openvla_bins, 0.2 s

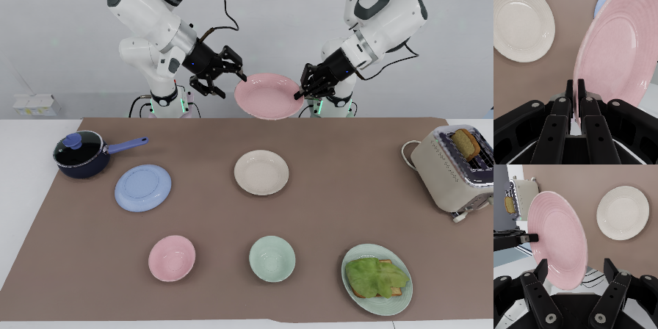R -34 -212 786, 66 38 64, -74 43 51, 78. L 152 -199 827, -70 46 55, -72 -38 -59, 7. Camera 886, 1 -59 -81

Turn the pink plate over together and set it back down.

128 128 128 128 128 128 227 127 123 121 128 129 128 0
